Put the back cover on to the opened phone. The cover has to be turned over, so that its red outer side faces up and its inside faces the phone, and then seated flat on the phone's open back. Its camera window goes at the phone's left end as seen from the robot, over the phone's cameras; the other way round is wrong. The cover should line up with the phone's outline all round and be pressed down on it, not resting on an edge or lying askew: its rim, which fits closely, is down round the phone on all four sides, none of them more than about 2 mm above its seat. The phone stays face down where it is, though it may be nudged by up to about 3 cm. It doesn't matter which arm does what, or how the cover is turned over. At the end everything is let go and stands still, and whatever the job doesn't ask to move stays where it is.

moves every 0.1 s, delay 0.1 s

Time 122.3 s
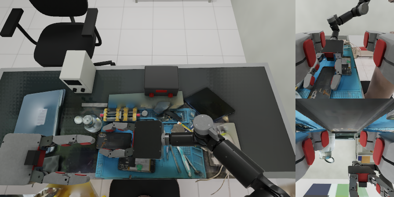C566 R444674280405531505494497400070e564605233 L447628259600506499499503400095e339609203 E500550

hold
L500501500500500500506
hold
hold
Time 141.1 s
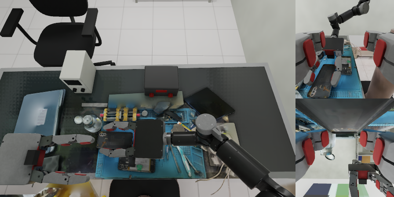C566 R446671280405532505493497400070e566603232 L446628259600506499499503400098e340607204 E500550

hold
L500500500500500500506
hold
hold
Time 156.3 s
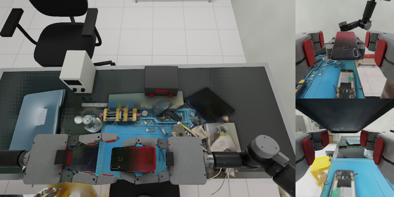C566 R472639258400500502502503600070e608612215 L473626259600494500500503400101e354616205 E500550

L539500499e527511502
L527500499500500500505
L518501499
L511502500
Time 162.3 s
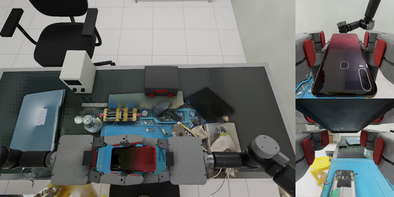C566 R472639258400500502502503600070e608612215 L487627258600494500500503400105e364620205 E500550

hold
hold
L500499500500500500505
L499498500
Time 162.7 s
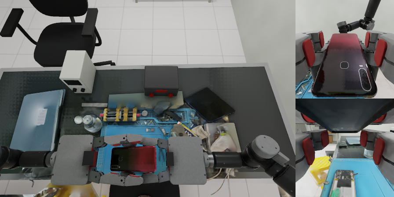C566 R472639258400500502502503600070e608612215 L487627258600494500500503400099e364620205 E500550

L499497500
L499497500
hold
L500500500500500500505
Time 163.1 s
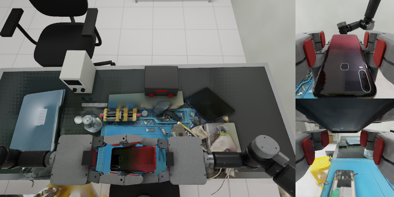C566 R472639258400500502502503600070e608612215 L487626258600494500500503400102e363620205 E500550

hold
hold
L500500500500500500505
hold
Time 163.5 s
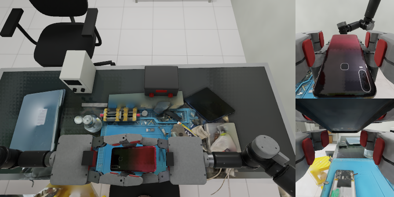C566 R472639258400500502502503600070e608612215 L487626258600494500500503400100e363620205 E500550

hold
L500499500500500500505
hold
hold
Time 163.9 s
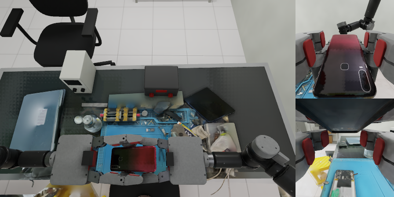C566 R472639258400500502502503600070e608612215 L487626258600494500500503400102e363620205 E500550

hold
hold
hold
hold
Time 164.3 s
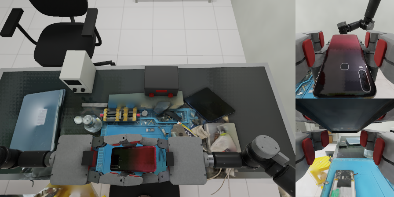C566 R472639258400500502502503600070e608612215 L487626258600494500500503400102e363620205 E500550

hold
L500500500500500500505
hold
hold
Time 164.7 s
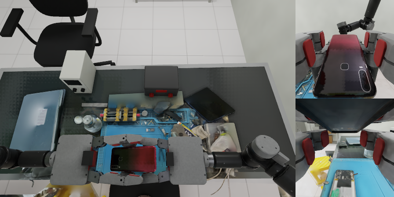C566 R472639258400500502502503600070e608612215 L487626258600494500500503400098e363620205 E500550

L500500500500500500506
hold
hold
hold
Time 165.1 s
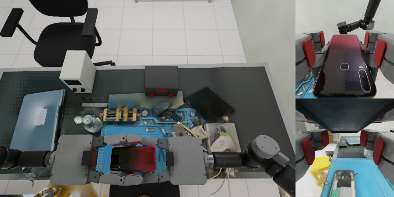C566 R472639258400500502502503600070e608612215 L487626258600494500500503400105e363620205 E500550

hold
hold
hold
hold
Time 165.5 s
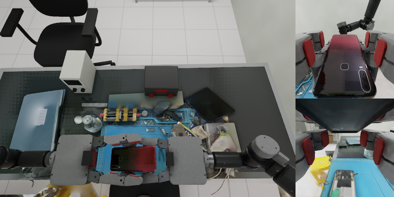C566 R472639258400500502502503600070e608612215 L487626258600494500500503400099e363620205 E500550

L500499500500500500505
hold
hold
L500500500500500500506
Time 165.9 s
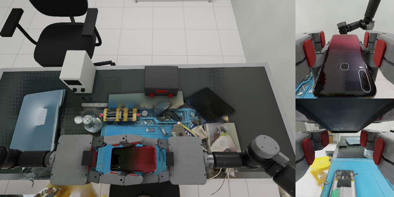C566 R472639258400500502502503600070e608612215 L487626258600494500500503400105e363620205 E500550

hold
hold
L500500500500500500506
hold
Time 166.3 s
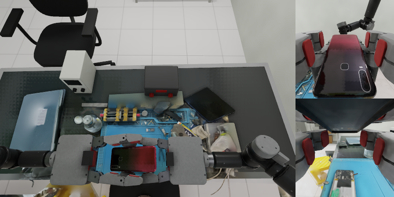C566 R472639258400500502502503600070e608612215 L487626258600494500500503400099e363620205 E500550

hold
hold
hold
hold
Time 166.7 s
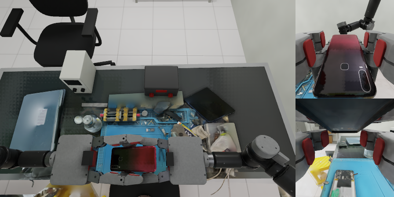C566 R472639258400500502502503600070e608612215 L487626258600494500500503400104e363620205 E500550

hold
hold
L500499500500500500505
hold
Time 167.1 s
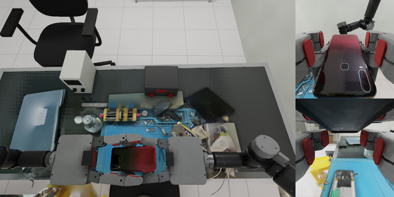C566 R472639258400500502502503600070e608612215 L487626258600494500500503400100e363620205 E500550

hold
L500500500500500500505
hold
hold
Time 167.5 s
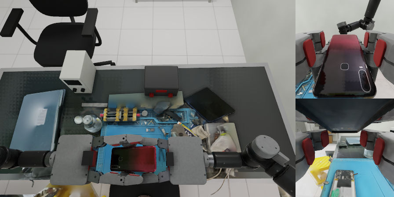C566 R472639258400500502502503600070e608612215 L487626258600494500500503400100e363620205 E500550

L500499500500500500505
hold
hold
hold
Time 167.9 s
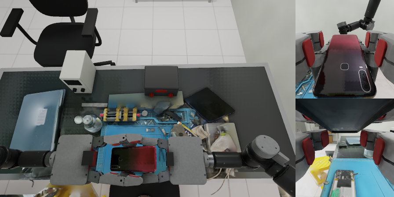C566 R472639258400500502502503600070e608612215 L487626258600494500500503400104e363620205 E500550

hold
L500500500500500500505
hold
hold
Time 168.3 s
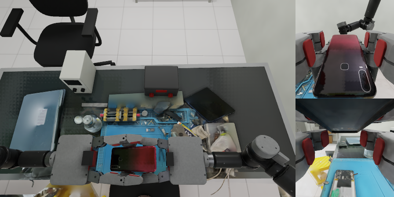C566 R472639258400500502502503600070e608612215 L487626258600494500500503400098e363620205 E500550

L500499500500500500506
hold
hold
hold
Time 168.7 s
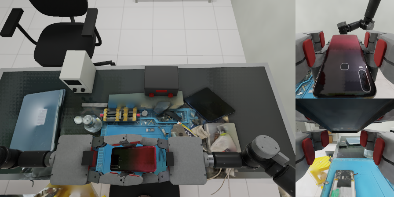C566 R472639258400500502502503600070e608612215 L487626258600494500500503400103e363620205 E500550

hold
hold
hold
hold
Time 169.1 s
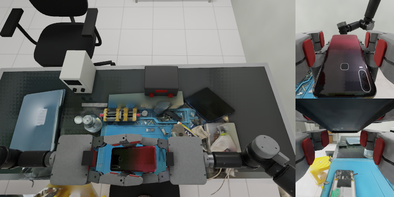C566 R472639258400500502502503600070e608612215 L487626258600494500500503400099e363620205 E500550

hold
hold
hold
L500499500500500500505
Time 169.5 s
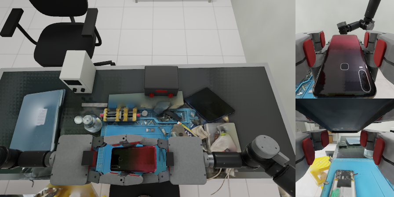C566 R472639258400500502502503600070e608612215 L487626258600494500500503400102e363620205 E500550

hold
hold
L500500500500500500505
hold
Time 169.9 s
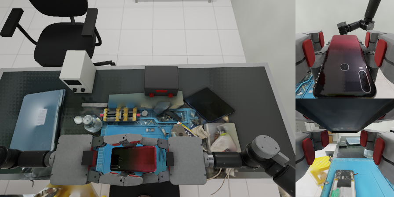C566 R472639258400500502502503600070e608612215 L487626258600493500500503400102e363620205 E500550

hold
hold
hold
hold
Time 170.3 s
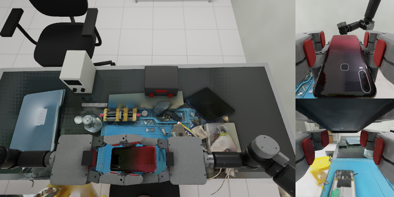C566 R472639258400500502502503600070e608612215 L487626258600493500500503400102e363620205 E500550

hold
hold
L500499500500500500505
hold
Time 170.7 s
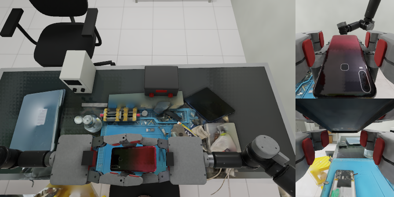C566 R472639258400500502502503600070e608612215 L487626259600493500500503400102e363620205 E500550

hold
L500500500500500500505
hold
hold
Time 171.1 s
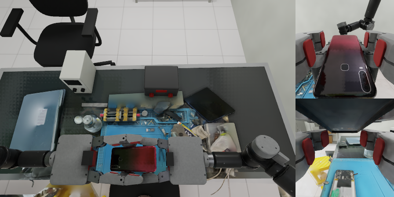C566 R472639258400500502502503600070e608612215 L487626259600493500500503400101e363620205 E500550

hold
L500500500500500500472
L500500500500500500476
L500499500500500500509
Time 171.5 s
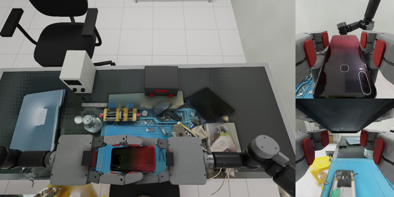C566 R472639258400500501501504600070e608612215 L488625258600493499499503400075e363620205 E500550

hold
hold
L500500500500500500506
L500500500500500500505
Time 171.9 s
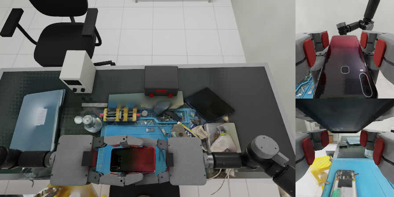C566 R472639258400500501501504600070e608612215 L487626258600493499499503400075e363620205 E500550

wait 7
R500499500500500500528
R500499500500500500528
R500500500500500500508
hold
hold
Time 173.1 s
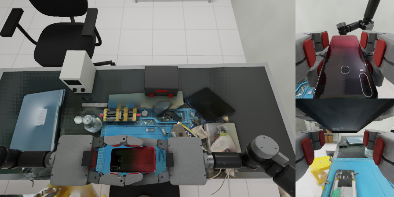C566 R472639258400500501501504600096e609612214 L487626258600493499499503400075e363620205 E500550

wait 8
R515500500
R530500500
R544501501
R552502502 L500501500
R557504504500502499500 L499509497501501503500
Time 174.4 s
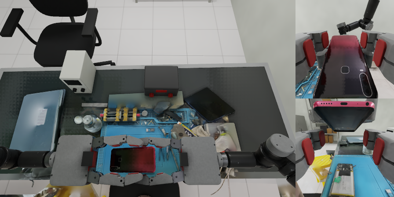C566 R489639258400500501501503600095e616609211 L487626258600493499500503400075e363619205 E500550

R558504505500504499500 L499515495502501506500
R551504504500504500500 L499526492503502509500
R546505505500504500500 L498536488503503512500
R531504503 L498539486504503513500
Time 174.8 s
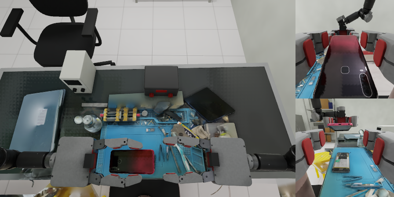C566 R512640259400500506506503600095e623605207 L486637255600507497497507400075e360619205 E500550

R521503503 L498543484505503514500
R509500502 L498542486504503514500
L498541487504503513500e502502496
L501536491503502509500e508504496
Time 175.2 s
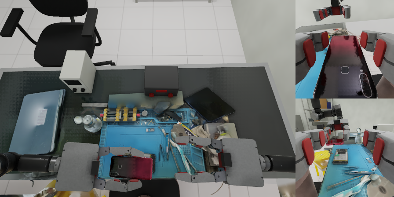C566 R518642260400501507507503600095e625604207 L485656250596528494490513401074e358618205 E500550

L502532496502501506500
L503524499
L503518502
L503511503
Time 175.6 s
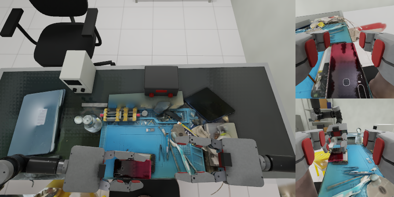C566 R518642260400501507507503600095e625604207 L487667248594533493488514402070e361619205 E500550

L502507502499500499507
L501503501
hold
hold
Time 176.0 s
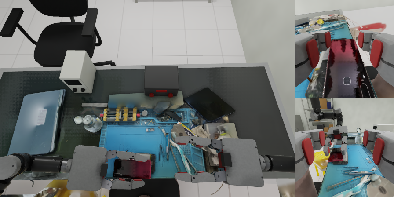C566 R518642260400501507507503600095e625604207 L487669249594532493488513401072e363620206 E500550

L500500499500500500506
hold
hold
L500500500500500500508
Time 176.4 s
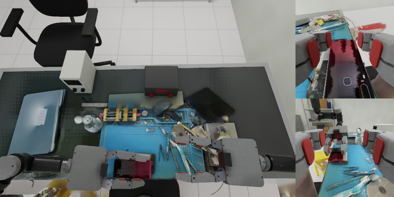C566 R518642260400501507507503600095e625604207 L487669249594532493488513402077e363620206 E500550

hold
hold
hold
hold
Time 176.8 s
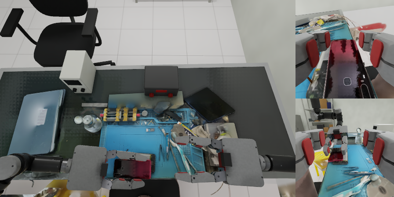C566 R518642260400501507507503600095e625604207 L487669249594532493488513402076e363620206 E500550

hold
hold
L500499500500500500506
hold
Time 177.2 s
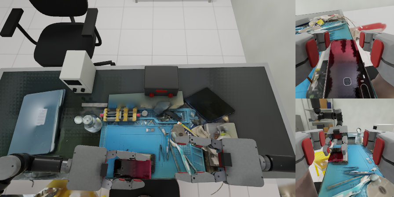C566 R518642260400501507507503600095e625604207 L487669249594532493488513402076e363620206 E500550

hold
hold
hold
hold
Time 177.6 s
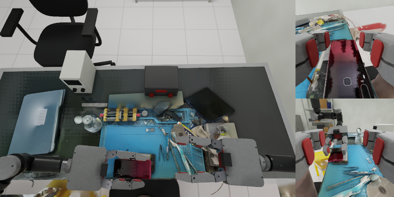C566 R518642260400501507507503600095e625604207 L487669249594532493488513402073e363620206 E500550

hold
L500500500500500500505
hold
hold
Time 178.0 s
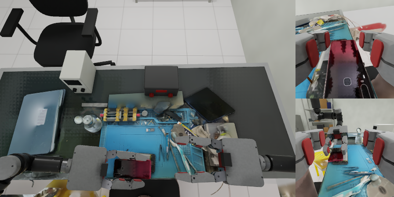C566 R518642260400501507507503600095e625604207 L487669249594532493488513402071e363620206 E500550

hold
L500500500500500500507
hold
hold
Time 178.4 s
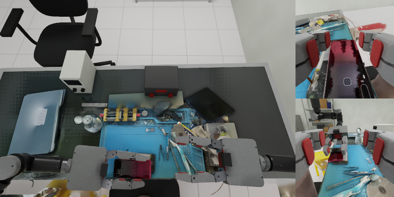C566 R518642260400501507507503600095e625604207 L487669249594532493488513402070e363620206 E500550

L500499500500500500505
L500499500500500500505
hold
hold
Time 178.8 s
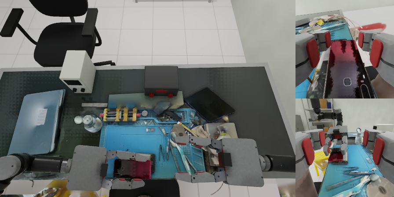C566 R518642260400501507507503600095e625604207 L487669249594532493488513402070e363620206 E500550

L500500500500500500506
hold
hold
hold
